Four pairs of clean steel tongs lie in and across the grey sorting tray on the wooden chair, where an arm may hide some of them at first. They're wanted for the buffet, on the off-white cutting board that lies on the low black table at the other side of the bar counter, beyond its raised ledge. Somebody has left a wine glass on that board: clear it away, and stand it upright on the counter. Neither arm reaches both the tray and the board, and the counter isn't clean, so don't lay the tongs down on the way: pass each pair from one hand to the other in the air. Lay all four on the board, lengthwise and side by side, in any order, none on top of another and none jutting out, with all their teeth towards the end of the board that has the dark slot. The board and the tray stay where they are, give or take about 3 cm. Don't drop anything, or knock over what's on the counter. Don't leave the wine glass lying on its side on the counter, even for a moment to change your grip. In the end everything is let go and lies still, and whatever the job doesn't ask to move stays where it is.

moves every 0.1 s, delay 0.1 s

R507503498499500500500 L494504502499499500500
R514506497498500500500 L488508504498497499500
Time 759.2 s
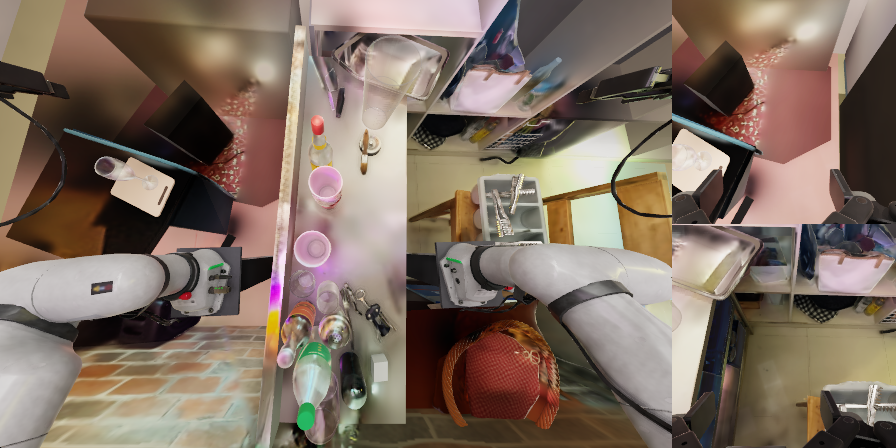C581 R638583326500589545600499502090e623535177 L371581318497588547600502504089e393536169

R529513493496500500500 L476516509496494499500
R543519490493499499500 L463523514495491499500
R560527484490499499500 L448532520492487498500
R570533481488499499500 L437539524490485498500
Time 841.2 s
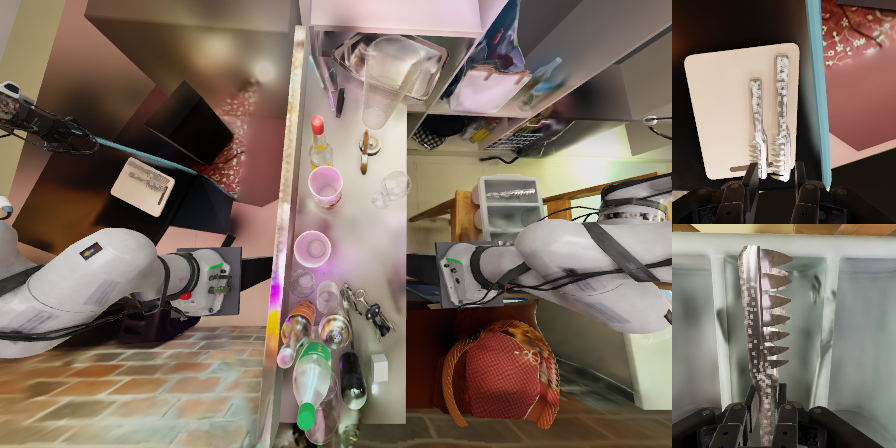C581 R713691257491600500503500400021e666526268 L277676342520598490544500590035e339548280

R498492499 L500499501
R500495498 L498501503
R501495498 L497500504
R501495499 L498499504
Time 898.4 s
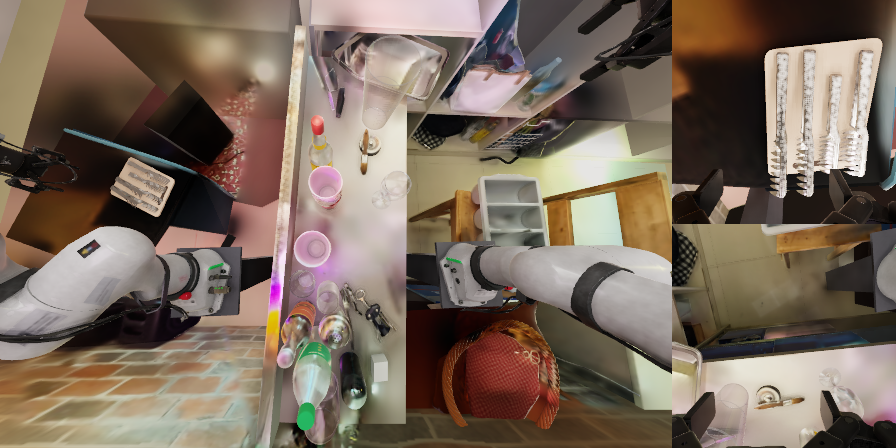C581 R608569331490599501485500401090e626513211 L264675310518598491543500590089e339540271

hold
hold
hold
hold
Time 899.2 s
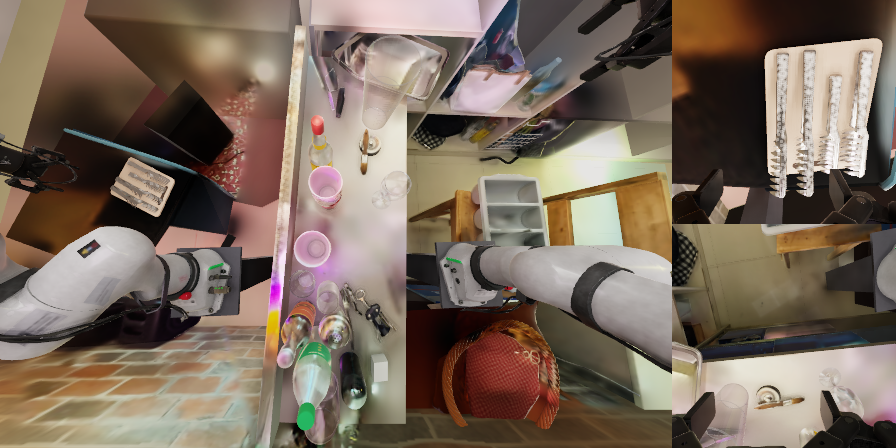C581 R608569331490599501485500401090e626513211 L264675310518598491543500590089e339540271

hold
hold
hold
hold
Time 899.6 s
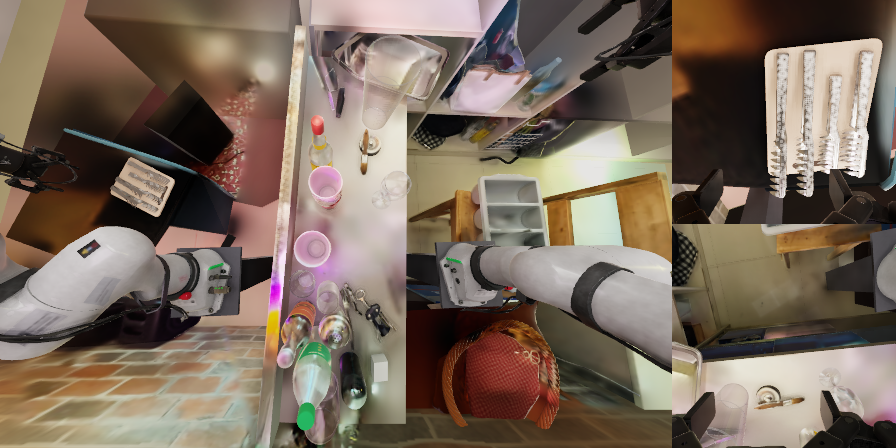C581 R608569331490599501485500401090e626513211 L264675310518598491543500590089e339540271

done
